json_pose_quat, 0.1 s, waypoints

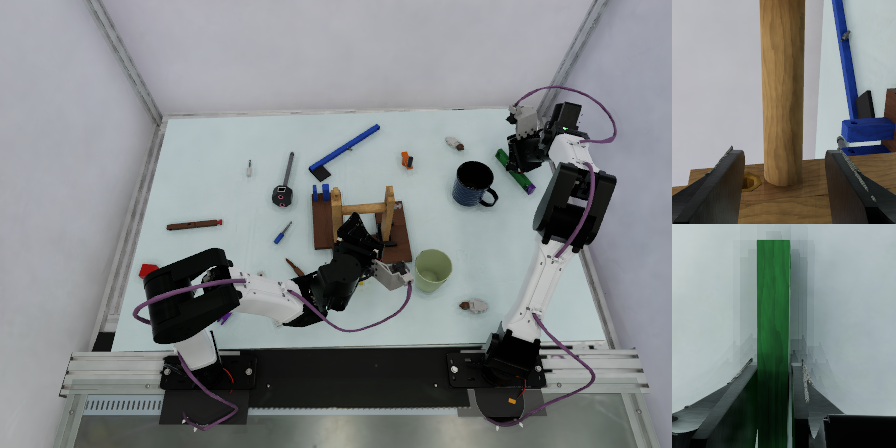R 535 -446 21, 58 28 -77, 43 -90 0, 12. L 277 -19 157, 88 -45 -15, -17 -1 -98, 37. Camera -185 7 961, 50 2 -87, 0 -100 -3
{"right": {"position": [0.535, -0.446, 0.021], "rotation": [0.076, -0.917, -0.207, -0.333], "gripper": 0.012}, "left": {"position": [0.277, -0.019, 0.157], "rotation": [0.315, -0.424, 0.628, -0.571], "gripper": 0.037}}

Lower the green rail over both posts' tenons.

{"right": {"position": [0.536, -0.445, 0.018], "rotation": [0.076, -0.917, -0.207, -0.332], "gripper": 0.000}, "left": {"position": [0.276, -0.019, 0.157], "rotation": [0.317, -0.426, 0.628, -0.569]}}
